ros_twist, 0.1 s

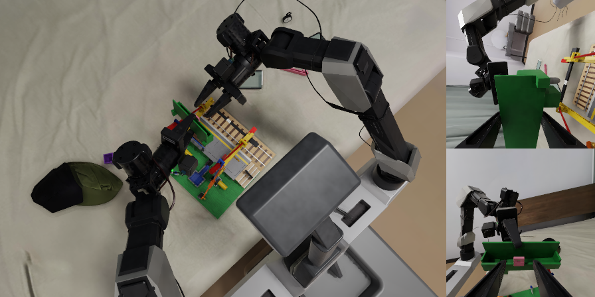R 421 -27 355, -5 96 -27, 98 0 -20, 35. L 414 18 344, 28 -92 -28, -19 23 -95, 46. Camera 207 104 1060, 15 -14 -98, -67 -74 0

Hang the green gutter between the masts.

right_twist: {linear: {x: 0.000, y: 0.019, z: 0.004}, angular: {x: 0.00, y: 0.00, z: 0.00}}
right_gripper: {position: 0.034}
left_twist: {linear: {x: 0.000, y: 0.000, z: 0.000}, angular: {x: 0.00, y: 0.00, z: 0.00}}
left_gripper: {position: 0.000}
